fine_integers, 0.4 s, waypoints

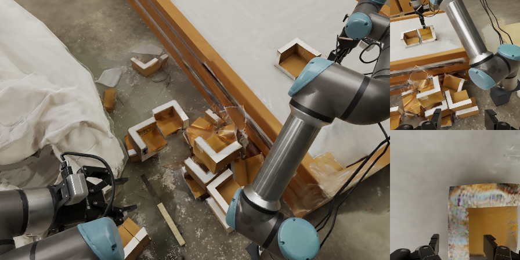R 371 -906 355, 1 7 -100, 2 100 7, 60. L 313 70 636, -12 -72 -68, -95 28 -13, 59. Camera 57 83 1257, 40 -32 -86, -62 -78 0
37080,-90560,35462,300,31334,1033,6025,31303,7036,63568,14197,-20055,7601,5939

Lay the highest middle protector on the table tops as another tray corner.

37361,-87761,41596,299,31370,948,5972,31300,7040,63564,14196,-20059,7602,5988
